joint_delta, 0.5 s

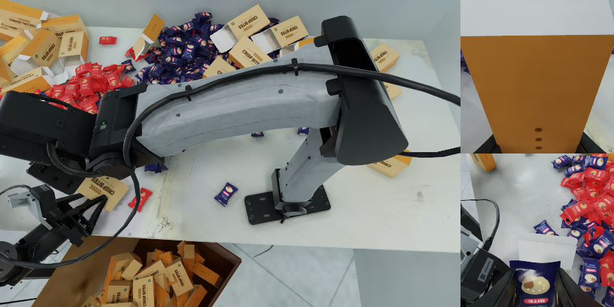R joints 82 86 69 -24 17 19, 107 21 210, 38 68 -63, 84 -54 -7, 29. L joints -98 107 25 60 -51 -41, 77 25 67, 68 -69 -24, -59 -71 38, 40. Camera -122 -235 599, 43 -8 -90, -18 -98 0

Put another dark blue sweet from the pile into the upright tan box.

R477560479604471479494 L500500500500500500498
